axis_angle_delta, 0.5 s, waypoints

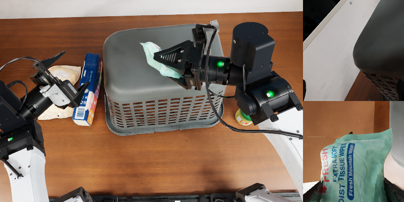R 301 10 406, 28 93 -22, 1 -23 -97, 53. L 333 230 324, 76 -64 -12, -53 -50 -68, 93. Camera 24 34 895, 36 0 -93, -2 -100 -1

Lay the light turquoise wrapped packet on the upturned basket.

right position: 0.6 2.0 -1.4; rotation: -0.42 -0.78 0.46 43.5; gripper: 4.8
left position: -2.3 4.5 -16.2; rotation: -0.49 0.57 0.66 46.0; gripper: 7.8
